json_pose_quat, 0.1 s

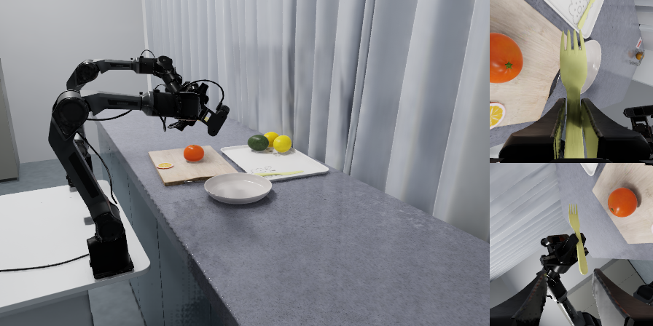R 295 -116 238, 38 89 -26, -57 0 -82, 45. L 343 62 185, 21 -75 -63, 32 -55 77, 17. Camera -110 -1232 480, 43 84 -33, 89 -46 0
{"right": {"position": [0.295, -0.116, 0.238], "rotation": [0.607, -0.704, 0.365, 0.045], "gripper": 0.045}, "left": {"position": [0.343, 0.062, 0.185], "rotation": [0.432, 0.881, 0.194, 0.026], "gripper": 0.017}}

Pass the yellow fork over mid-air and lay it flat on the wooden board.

{"right": {"position": [0.297, -0.117, 0.235], "rotation": [0.609, -0.699, 0.371, 0.051]}, "left": {"position": [0.348, 0.096, 0.168], "rotation": [0.348, 0.918, 0.173, 0.079], "gripper": 0.000}}
